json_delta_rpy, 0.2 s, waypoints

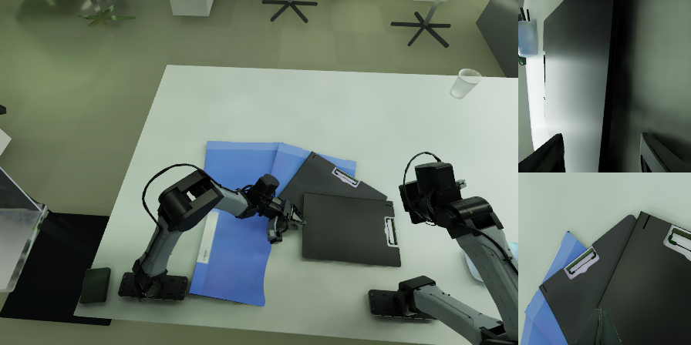R 241 -337 249, 61 -7 -79, -76 -35 -55, 0. L 229 -65 30, -22 -87 -43, -3 45 -89, 47. Camera -161 43 968, 53 4 -85, 7 -100 0

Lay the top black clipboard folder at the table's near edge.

{"left": {"position": {"x": -4.1, "y": -20.5, "z": -7.1}, "rotation": {"roll": 0.6, "pitch": -0.5, "yaw": 0.6}, "grip": 0.48}}
